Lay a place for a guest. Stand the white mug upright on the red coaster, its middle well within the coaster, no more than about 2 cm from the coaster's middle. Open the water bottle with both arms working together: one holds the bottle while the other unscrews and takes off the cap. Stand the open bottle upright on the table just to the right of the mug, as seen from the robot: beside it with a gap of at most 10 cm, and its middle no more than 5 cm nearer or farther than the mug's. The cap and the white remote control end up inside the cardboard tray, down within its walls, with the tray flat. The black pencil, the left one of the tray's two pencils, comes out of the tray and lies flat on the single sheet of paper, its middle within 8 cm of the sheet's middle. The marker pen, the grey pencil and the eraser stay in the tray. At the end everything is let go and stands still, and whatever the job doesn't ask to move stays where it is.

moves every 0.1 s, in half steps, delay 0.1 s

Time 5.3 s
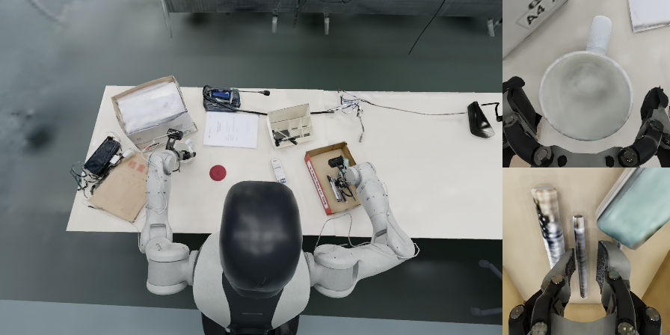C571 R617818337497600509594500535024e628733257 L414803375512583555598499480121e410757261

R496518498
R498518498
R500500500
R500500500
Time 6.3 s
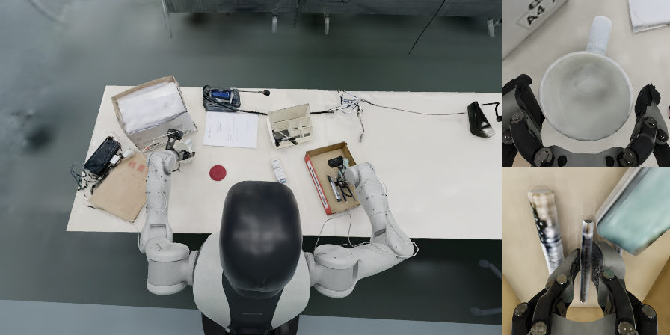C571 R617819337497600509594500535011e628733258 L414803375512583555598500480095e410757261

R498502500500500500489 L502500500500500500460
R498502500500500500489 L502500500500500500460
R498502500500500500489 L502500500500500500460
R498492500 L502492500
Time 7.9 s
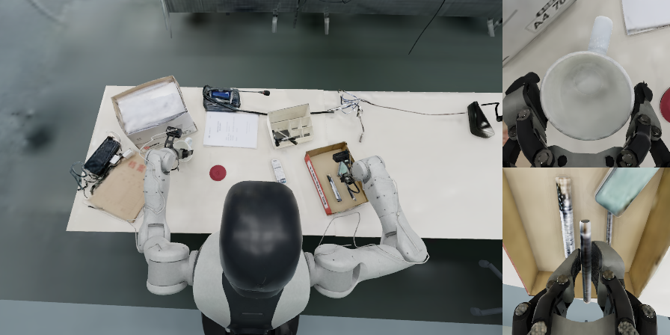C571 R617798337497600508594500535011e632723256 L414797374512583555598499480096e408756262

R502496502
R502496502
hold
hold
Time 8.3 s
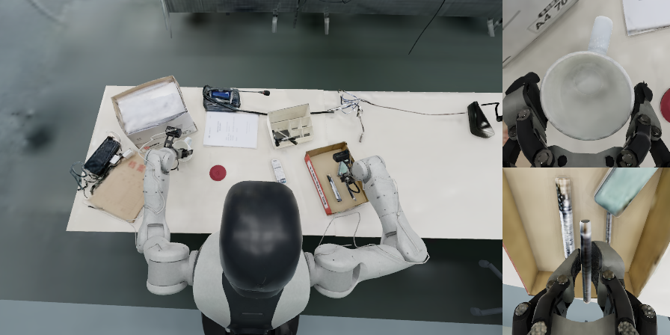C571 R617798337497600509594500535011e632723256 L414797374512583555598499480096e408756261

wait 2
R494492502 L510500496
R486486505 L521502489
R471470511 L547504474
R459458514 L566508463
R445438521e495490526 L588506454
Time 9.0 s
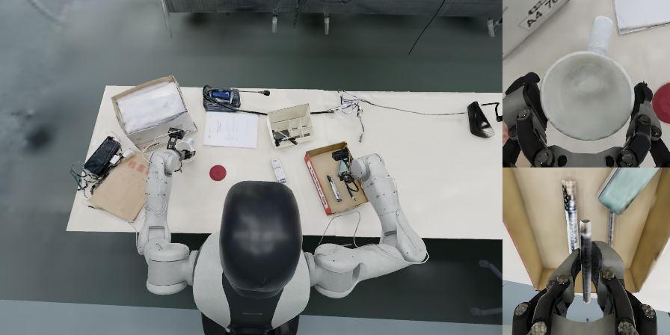C571 R614793337497600508594500534011e632723257 L419797372511583555598500481096e409757259

R435428523e498470536 L596506447
R425414530 L603506445e514516463
R421404532 L601508443e512512467
R420400536 L597508443
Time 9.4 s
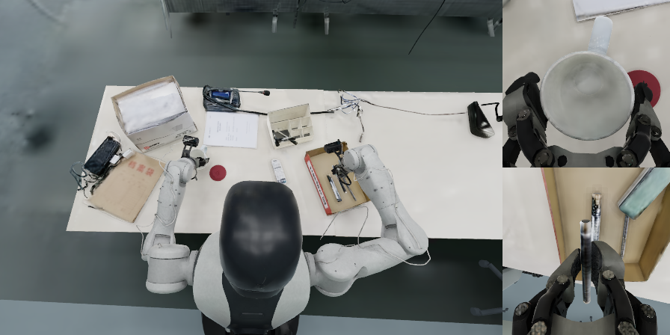C571 R598777342496600507594502534011e631714266 L440797361511583555598500481096e414761252

R416402536 L597508445
R410416538504500502490 L584512454
R408432540502502504490 L568516463
R400456541500504506490 L541522476
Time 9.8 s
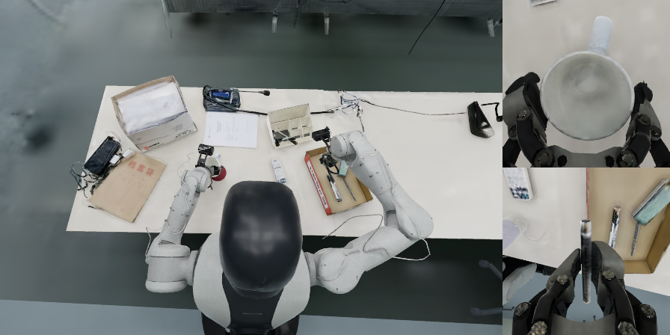C571 R580761348494599508594503533011e626701279 L455799352511583555598500481095e417764248

R392468541498506508490 L525524485e498500492
R384484542496508510490e439474569 L508522494e490496496
R380494544499510512490e433476565 L502518494
R384498546499510512490 L500508498
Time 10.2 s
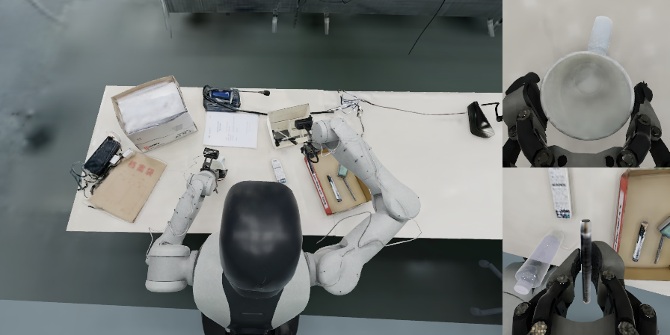C571 R557757357487599507596511526011e614697292 L458802351512583555598499480095e418764246

R382500544497510512490 L500506498
R378502544497510512490 L500504498498500500525
R376502542499510514490 L500504498498500500525
R376502542497512514490e410500544 L500502498500500500522e488494503
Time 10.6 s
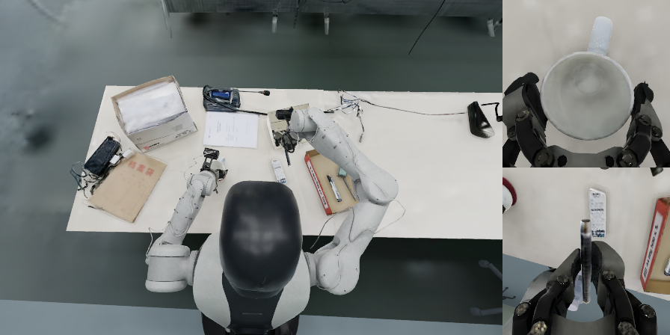C571 R533756366478597507596521518011e598697303 L458802351512583555598499480115e417764247

R376504542497512514490e402498541 L500504496500500500505e486494503
R390502541498510510490 L498492500
R398502537498510510490 L500478504
R415504530498508508490 L503452512500500498500
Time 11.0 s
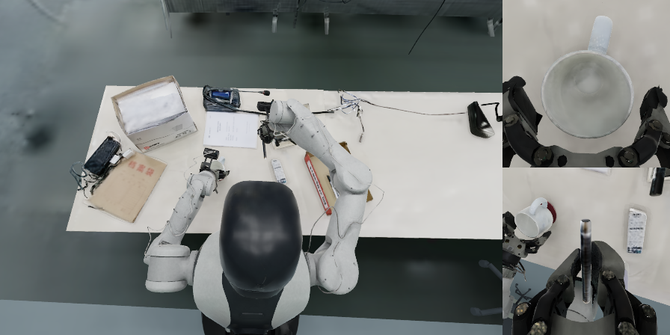C571 R510756374470595507595530510011e581697310 L459801351512583555598500480119e416763248

R429504523498506508490 L503434516500498496500
R453502516498504506490 L517412519501496486500
R468502510 L533404514501494476500e490486545
R484502505 L553400509500488460460e498490538
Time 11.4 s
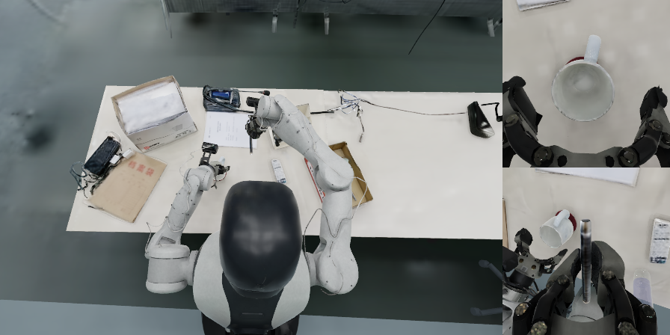C571 R500756377466594507594533507011e571699312 L461788353517583554598492482119e417762253

R492504500 L560404505498486452460
R498504500 L574406500495486444460
Re500488500 L578406500497484440460e531508513
Re500486500 L578408498497484440469e528506509
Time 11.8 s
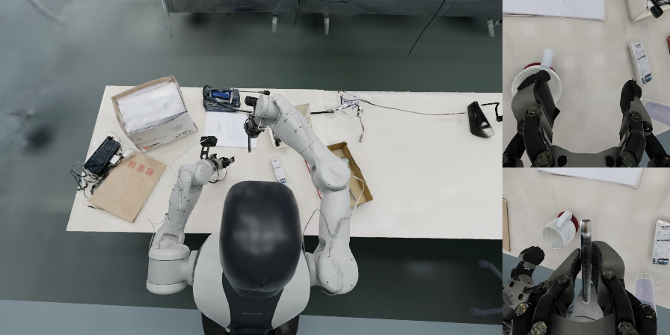C571 R498756377465593506594535506011e569698312 L478767353544572554587452493061e423763258

R504502504 L574412498495484444484
R500500500 L572430505496486450500
L568448509496490458500
L559482517497494474500e542506504
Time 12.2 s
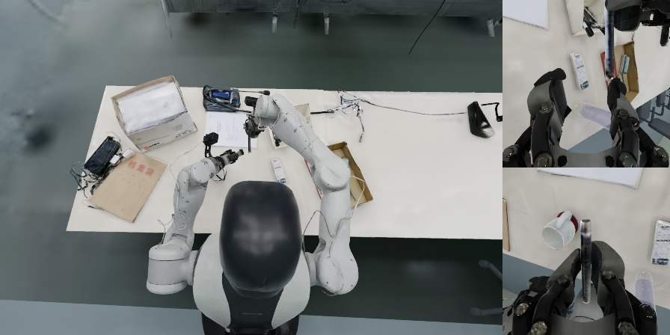C571 R499756377466594507594534507011e569697312 L492752354561554558566425502046e432765259

L551508526497496486500e530502507
L543524526498500494500
L537526524
L525522519
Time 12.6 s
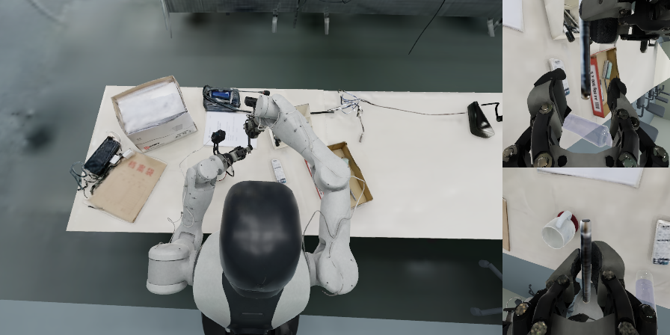C571 R499756377466594507594534507011e569697312 L500754360563550559561421503046e439766260

L519516511
Re500488498 L510508506
Re500488498 L506504500
hold
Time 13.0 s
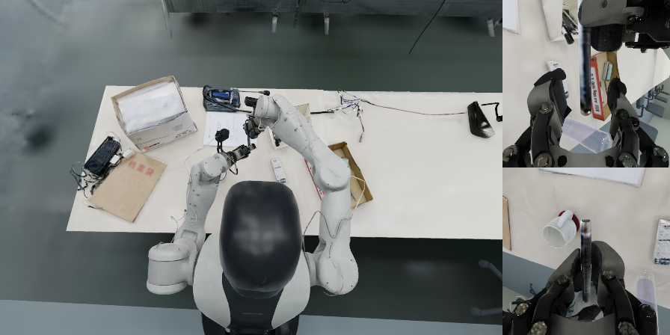C571 R499756378466594507594534507011e569696312 L502756361563551559561420503046e441766261

hold
R496502496
R498502498
hold
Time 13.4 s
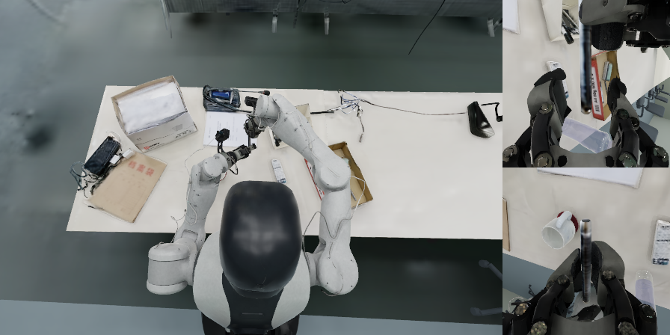C571 R499756377466594507594533507011e569696312 L503756361563551559561421503046e441766261

hold
hold
hold
hold
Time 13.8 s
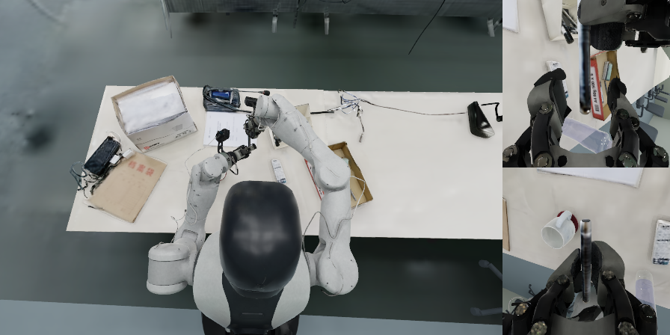C571 R499756377466594507594534507011e568696312 L503756361563551558561421503046e441766261

hold
L498500500500500500460
L498500500500500500460
L500500500500500500468
L500500500500500500487
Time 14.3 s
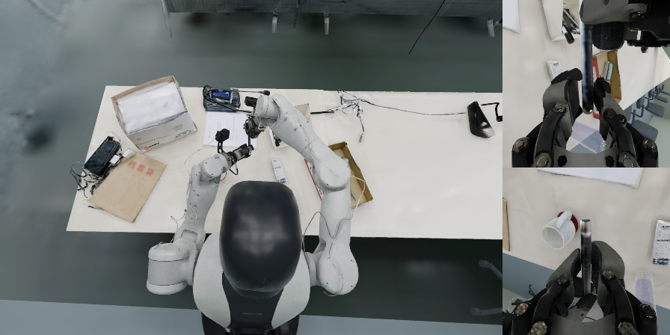C571 R499756378466594507594534507011e568695312 L502756361563551558561421503013e441766261

L500500500500500500488
L500500500500500500488
L500498500
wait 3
R500500500500502500540
R500500500500502500540
R500498498500500500540
R500498500500500500540
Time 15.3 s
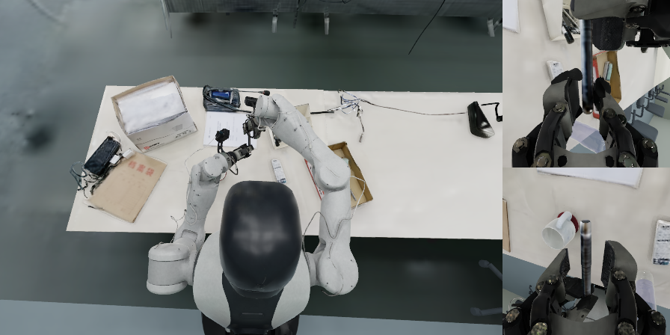C571 R499756377466594507594533506051e569695312 L502756361563551558561421503013e441766261

R510498500500500500531 L494508502
R520496499500500500518 L486516503
R542504494500500498506 L470538509498500506490
R557512487502498496500 L459556518499500512490
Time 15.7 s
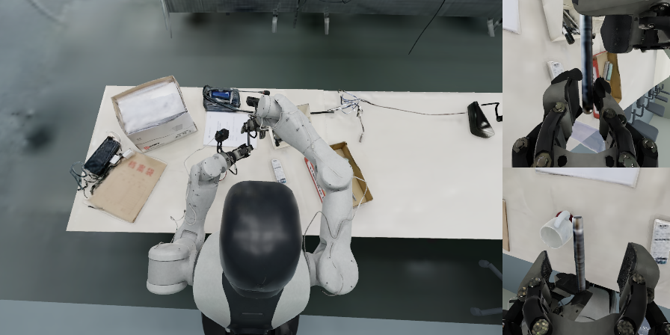C571 R502756377466594507594533507081e572695311 L501757361563551558561421503013e440766261

R571536475506496492500e575496486 L452576534499502524490
R576554462507492488500 L446590549500506534490
R578576448509490482500 L447594565500508544490
R573588442511490479500 L447594573500510552490
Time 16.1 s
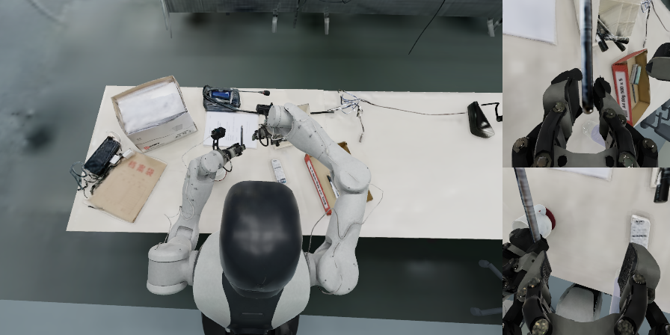C571 R517766371474596512596525513082e587696308 L490775371552564556578437500013e434763267

R569596433509488478500 L452592574501510554490
R569598433509486478500 L450592575501510554490
R565596437509488480500 L452594574500510552490
R561596441507490482500e543540478 L450594575500510552490
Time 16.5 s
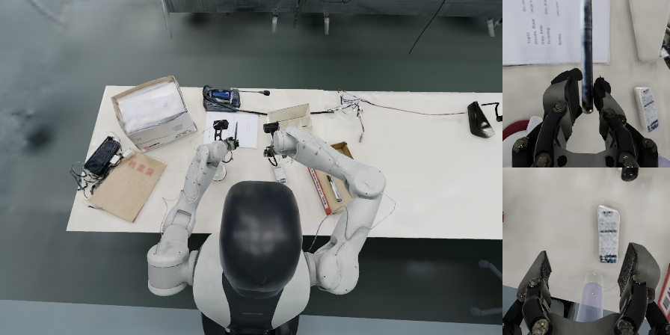C571 R531785359488598518597508522082e599700304 L480794386528579555595471493013e432756280

R546594454505492486500e527546485 L461586564500510546490
R530594463502494492500 L471578553500508538490
R517582477 L480566537499504524490
R509572488 L487556525499502514490
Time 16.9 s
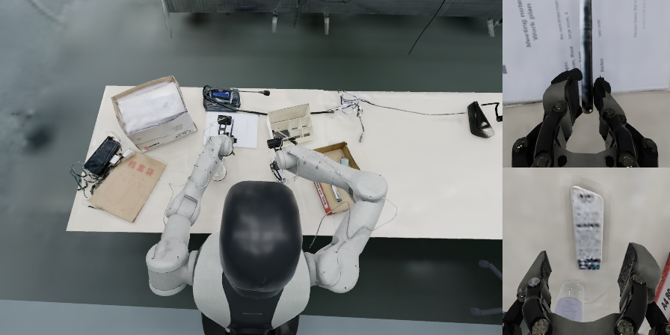C571 R538802353493598521596501527082e603708301 L473809398509583554599497488013e437749290

R504548498 L495544516498502506490
R500534496 L500536508
R498516500 L500524504
R500506500 L502516502
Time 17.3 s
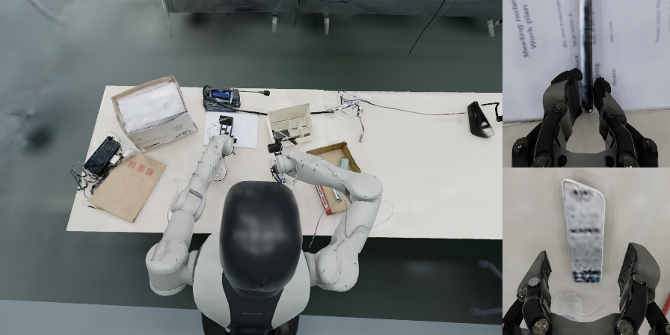C571 R539809352494598520596501526082e602712301 L472816400507584554599500487013e442746293

L502508502500500500520
L502502500500500500520
L502502498500500500516
hold
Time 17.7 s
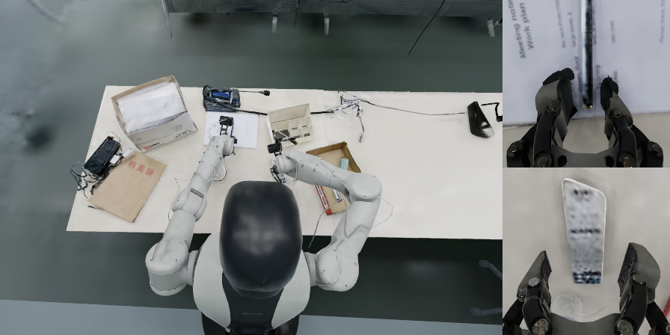C571 R538809352494598520596501527082e602712301 L472817401507584554599500488031e443745294

hold
hold
hold
hold
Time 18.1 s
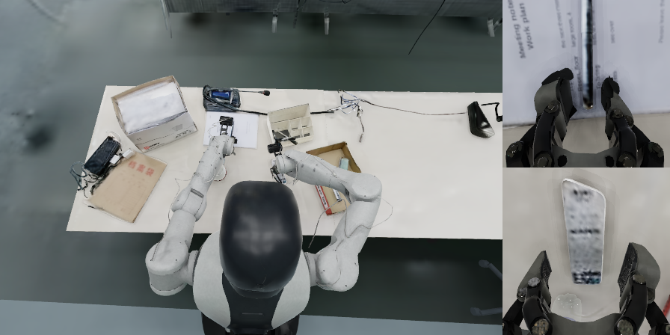C571 R539809352494598520596501527082e601712301 L472817400507584554599500488031e442746293

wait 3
R498506498502500498500 L500488498
R498512498 L500478496
R496524494500502498500 L495456482502504500500
R498532496 L492442468506506498500
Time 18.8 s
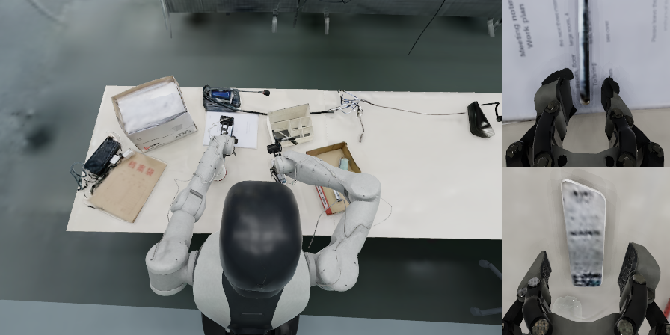C571 R538811352495598521597499526082e601713302 L473814399508584554599499487031e440747291

R498536494 L489426444516514495540
R498534496 L488420422520520493540
R498526496 L483422401524526491540
R500518498 L485420391529530489540
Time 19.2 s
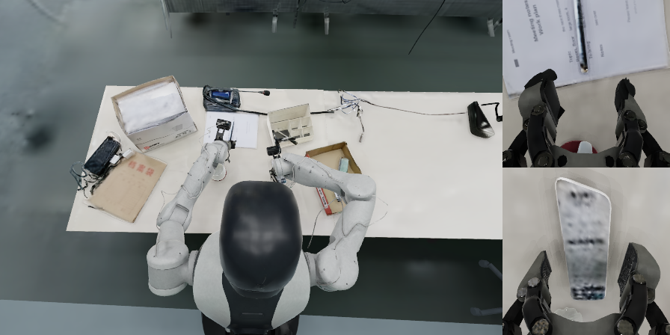C571 R538817352496598521597499525082e599716302 L472796385520576562596497473075e422754275

R500508498500500500460 L482422385529532489530
R500502498500500500460 L482422385529532489515
R498500498500500500460 L485426387529530489500e424484372
R498500498498500500460 L491432386527528489500e434472373
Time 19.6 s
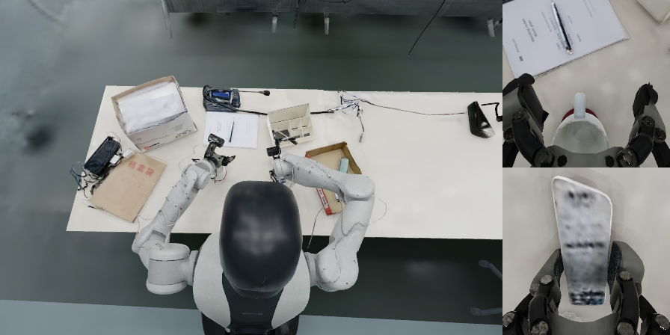C571 R538818352496598522597499525052e599717302 L470780362542557571587497451104e404755252

R498500498498500500460 L515454393523524489500
R498500498500500500460 L535472400521522489500
R500494498 L570500405517520487500
R500490498 L590518412515516487500
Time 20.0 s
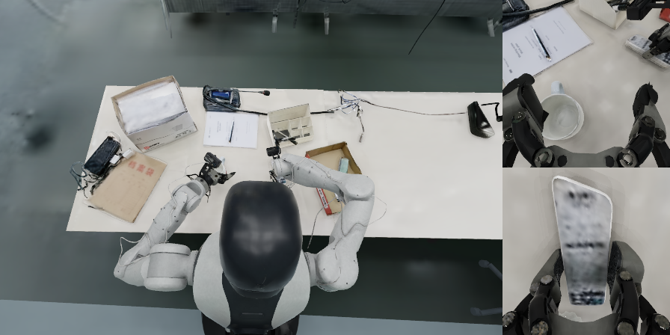C571 R538818352496598521597499526052e599717302 L477772343557540572578500438104e398751233

R502474502 L610528413513516483500
R502462504 L614528414513516481500e548526452
R500456506 L614532416511514483500e554526455
R500454504 L614534416511514483500
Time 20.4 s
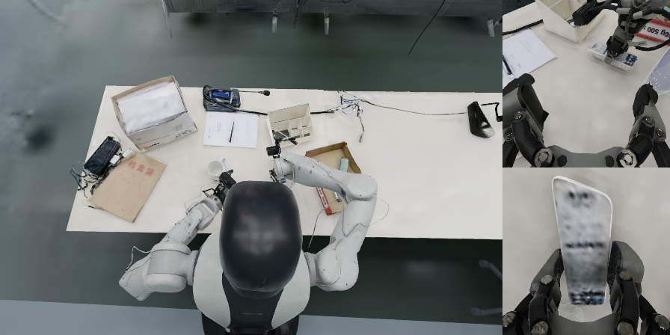C571 R538813351496598521597499525052e600714302 L499776327568524569571500430104e404754223

R500464504 L612534419511514483500
R500474504 L610536421511514485500
R502486502 L595546435509512488500
R502492502 L580558450508510490500
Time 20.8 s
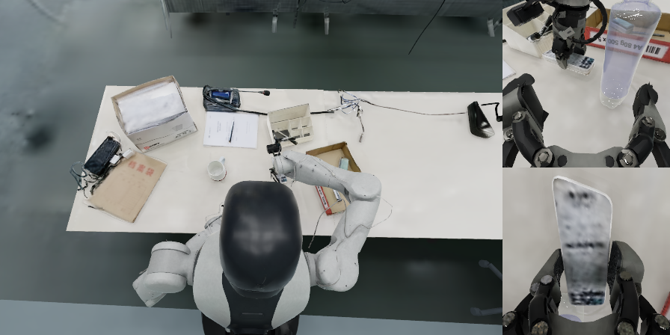C571 R538808352496598521597499526052e601711302 L521782312576509564564500423104e414759220

R502496502 L553564473506506496500
L533566488
Re496486504 L516552501
Re496486504 L508536504
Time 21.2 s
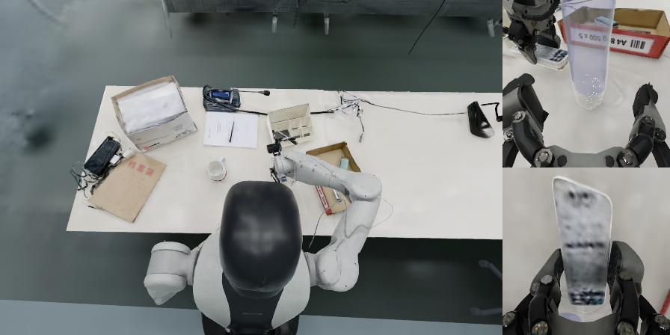C571 R538807351496598521597499525052e601711302 L529794308578506562562500422104e421762221

R500498504 L502518506
L500508504
hold
hold
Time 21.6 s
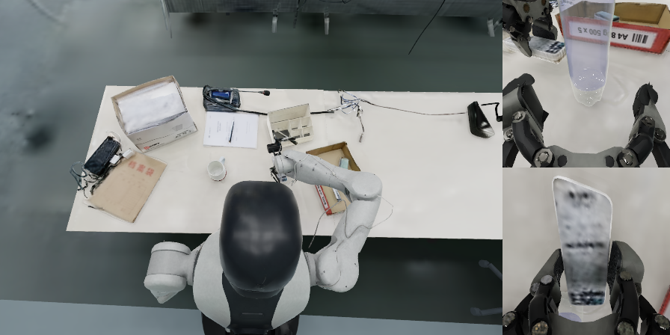C571 R538807352496598521597499525052e601710302 L529796308578506562562500422104e422763222

hold
hold
hold
hold
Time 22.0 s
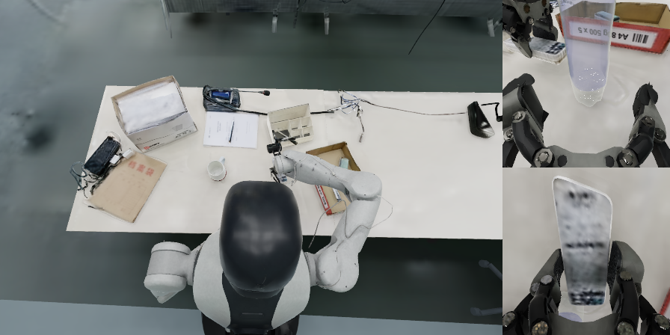C571 R538807352496598521597499525052e601709302 L529796309578506562562500422104e423763222

hold
R510492500500504500490 L506500504500500498500
R518482499500506500490 L510500510
R542462500500514500490 L523502519
R558448499500522500490 L533502526
R580444506500534500490 L542502532500502498500
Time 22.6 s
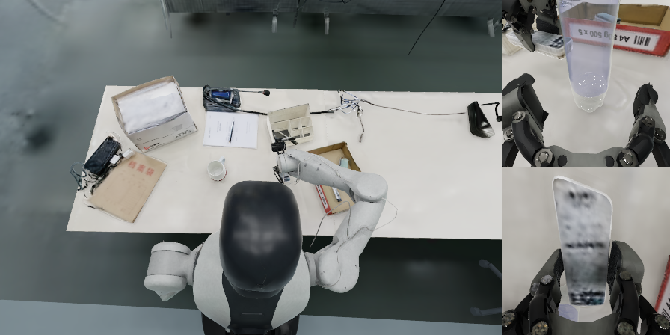C571 R546801352498598521599498516052e606707299 L533796312578506562562500422104e426765225

R591448510500542502490 L544502536
R605464517500552502490 L538502532
R611478521500558500490 L533502524
R615490524500562500490 L523504515
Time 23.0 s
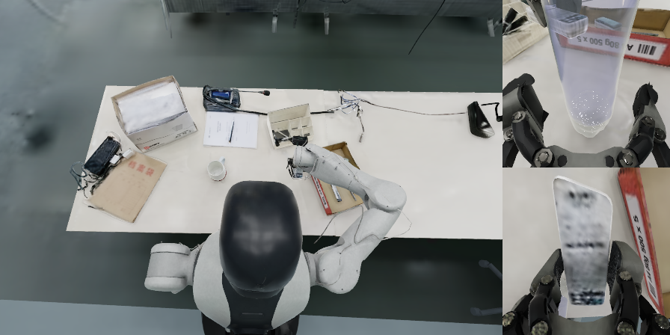C571 R566794354505598520598499480052e615702292 L541797318579505562562499421104e433767230

R617492528502562500490 L515502511
R624492534502560496490 L506502506
R618496536502556496490
R600502533502546496490
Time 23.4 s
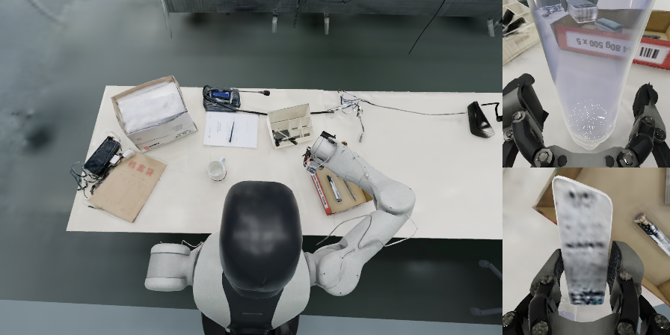C571 R588793360513598516581500441052e617695290 L543797320579505562562500421104e435768232

R586506530500540498490
R559504521500528500490
R541504514500518498490
R518504503498508500490e490490508
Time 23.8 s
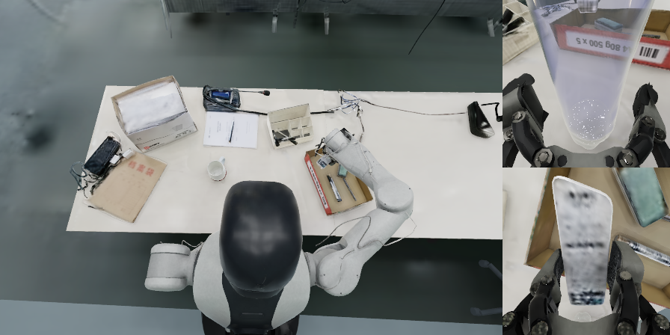C571 R601794365516598514566500425052e615694291 L543797320579505562562499421104e435768232

R506504500e492490506
hold
hold
hold
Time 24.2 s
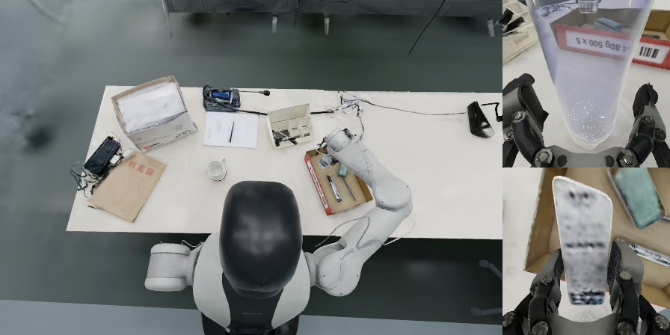C571 R601794365516598513566499424052e614693292 L543797320579505561562499421104e435768232

hold
R500512500 L500500500500500500460
R500524500 L500500500500500500460
R502550496 L500500500500500500460
R500568496e477520521 L500500500500500500460
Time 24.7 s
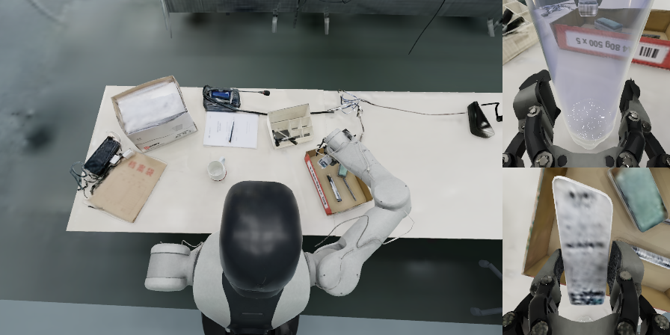C571 R602798366516598514566500425052e613696294 L543797319579505561561499421063e435768232

R500580494e471526525 L498498500500500500460
R506580494 L498498500500500500460
R504564492 L496494502500500500460
R502550492 L494490502
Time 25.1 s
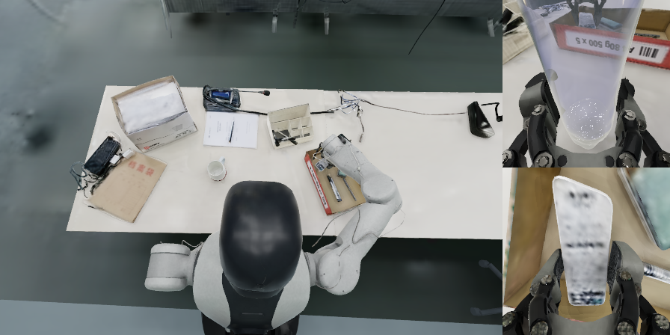C571 R602811365516598514566500425052e609700297 L543797319579505561561499421062e435768232

R500530498 L481484513500496500490
R500518498 L467482522500494498490
R498508498500498500514e486490511 L446484535502488498490
R498504498500498500512e486486511 L430486543502484500490
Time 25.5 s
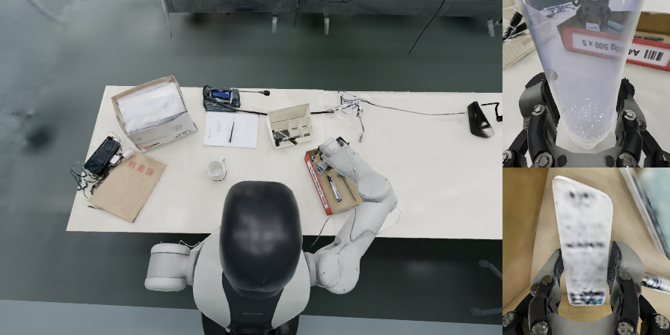C571 R602817365516598513566499425052e608703298 L539794322577505563564499423062e433768231

R504498498500498496510 L416492554500480500490
L411496558500478500490
R498490496 L407498559500478500490
R498478498 L407496559502478500490
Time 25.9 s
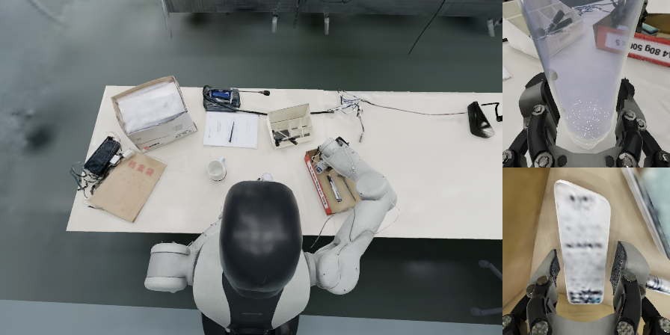C571 R601816365517598514566499425062e606700299 L520793334567505574574499433062e428767230

R500450500 L407498559502476500490
R502430498e510442490 L409498556500478500490
R490410498500498502500e507428486 L422504548500482500490
R478402497 L432508541502484502490e502500500
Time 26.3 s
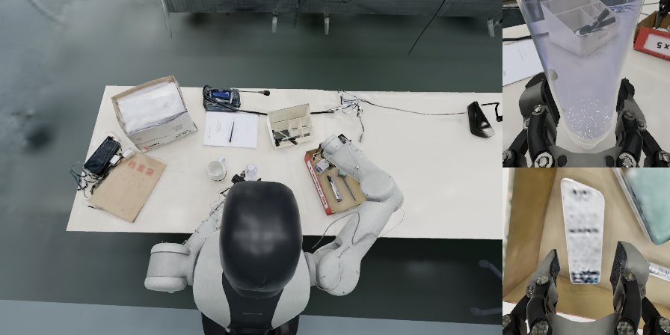C571 R601804364517598513567498425062e608692297 L503793345555505583583499445062e426766230

R450406494498490502500 L455514528500490502490
R429418489496486504500 L471514519
R407426484496482504500 L486512511
R393430481496478504500e458436502 L490506508
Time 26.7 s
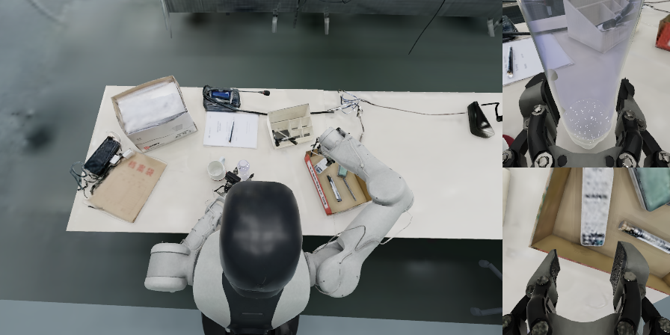C571 R588787362514598512572498431062e605680295 L497797349552506585586500448062e426766230

R387434479494476504500e446434507 L496502504
R393434481494478500500 L498498502
R393436479496478502500
R387434479496476504500
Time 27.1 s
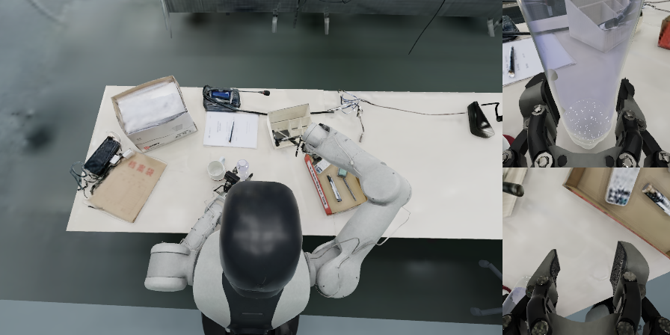C571 R566774358510599510582497443062e596669296 L496797349552505585586500448062e426766231

R391434477494478504500e436448499
R391434479494478502500e426448498
R395434481496478502500
R391434483496478502500
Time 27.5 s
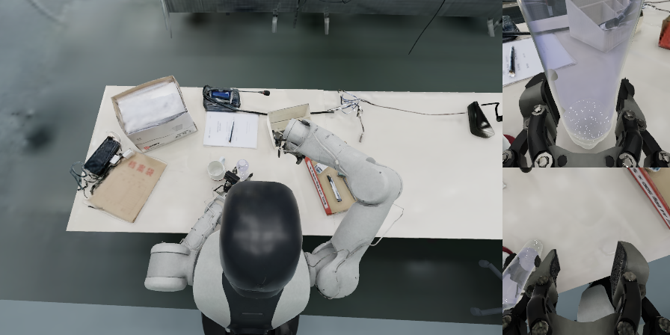C571 R543761353506600506590498457062e584661296 L496797350552505586586500448062e426766231

R389444483496480502500
R385454481496480502500e416474496
R383474480496482502500e410484498
R381488480498484502500
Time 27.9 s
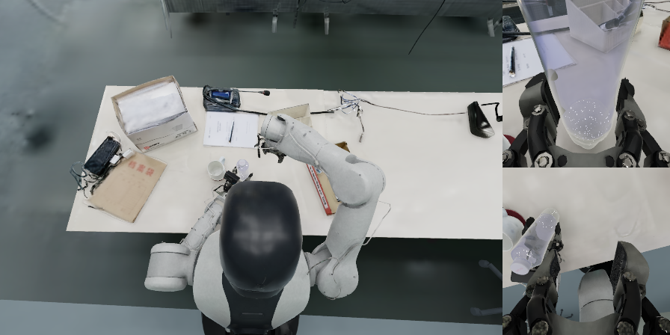C571 R520751349503600503595498469062e569657296 L496797350552505586586500448062e426766231

R383504478496486502500
R385514476496486502500
R409522480496488502500
R431524485496492502500e432514495
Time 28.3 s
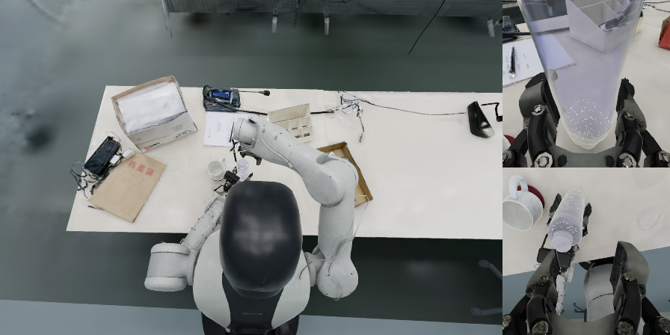C571 R498753345501600501598499479062e554659297 L496797350552505586586500448062e426766231

R462522494e447504489
R488516499
R500508502
hold
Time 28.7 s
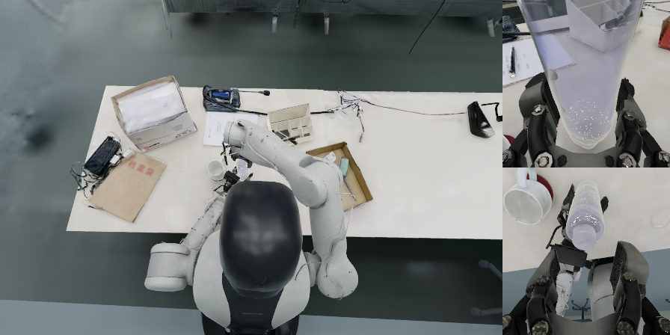C571 R493756344500600501598500480062e547661296 L496797350552505586586500448062e426766231

hold
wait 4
R498510500
R496520500
R496532498
